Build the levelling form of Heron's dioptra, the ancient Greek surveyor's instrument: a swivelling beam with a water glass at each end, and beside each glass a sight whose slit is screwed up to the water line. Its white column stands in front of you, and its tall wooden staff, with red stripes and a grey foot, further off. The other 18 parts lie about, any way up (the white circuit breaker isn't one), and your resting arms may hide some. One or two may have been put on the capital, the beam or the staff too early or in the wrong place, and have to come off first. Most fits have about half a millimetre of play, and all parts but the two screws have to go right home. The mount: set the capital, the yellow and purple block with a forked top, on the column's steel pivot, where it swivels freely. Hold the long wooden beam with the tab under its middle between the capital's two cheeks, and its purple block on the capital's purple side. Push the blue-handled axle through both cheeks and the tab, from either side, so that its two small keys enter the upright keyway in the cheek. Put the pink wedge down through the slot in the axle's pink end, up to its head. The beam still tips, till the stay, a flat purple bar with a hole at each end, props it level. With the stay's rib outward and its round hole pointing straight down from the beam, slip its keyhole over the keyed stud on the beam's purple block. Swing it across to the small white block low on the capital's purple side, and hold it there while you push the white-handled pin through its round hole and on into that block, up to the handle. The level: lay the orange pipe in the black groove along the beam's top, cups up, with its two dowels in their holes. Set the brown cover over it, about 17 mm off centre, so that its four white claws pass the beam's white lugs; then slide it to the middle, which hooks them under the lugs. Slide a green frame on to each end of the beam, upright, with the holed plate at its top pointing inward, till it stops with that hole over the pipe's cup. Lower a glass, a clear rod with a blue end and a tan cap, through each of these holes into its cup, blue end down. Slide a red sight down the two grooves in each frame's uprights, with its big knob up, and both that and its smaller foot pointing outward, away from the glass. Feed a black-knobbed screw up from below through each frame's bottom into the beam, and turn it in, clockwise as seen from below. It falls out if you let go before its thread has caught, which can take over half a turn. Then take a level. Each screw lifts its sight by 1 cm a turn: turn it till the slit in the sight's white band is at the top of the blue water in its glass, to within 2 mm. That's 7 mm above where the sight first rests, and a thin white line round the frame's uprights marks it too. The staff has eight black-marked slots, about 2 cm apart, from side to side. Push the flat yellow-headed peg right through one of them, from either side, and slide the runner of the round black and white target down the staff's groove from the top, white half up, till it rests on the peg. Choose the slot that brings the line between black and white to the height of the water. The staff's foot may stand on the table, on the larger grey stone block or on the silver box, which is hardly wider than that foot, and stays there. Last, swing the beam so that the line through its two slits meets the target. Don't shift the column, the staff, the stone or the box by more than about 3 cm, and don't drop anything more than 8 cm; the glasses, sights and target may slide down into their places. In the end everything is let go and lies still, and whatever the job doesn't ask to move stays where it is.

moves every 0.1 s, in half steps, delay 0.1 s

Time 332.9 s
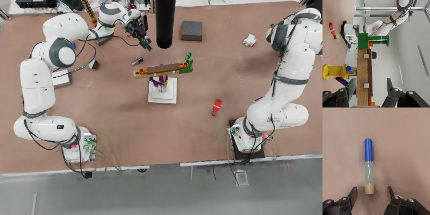C573 R715787444526597496482500402058e642653371 L485710402564499423500400502060e381669363

R506508506
R502500504
R498496502
R496494500
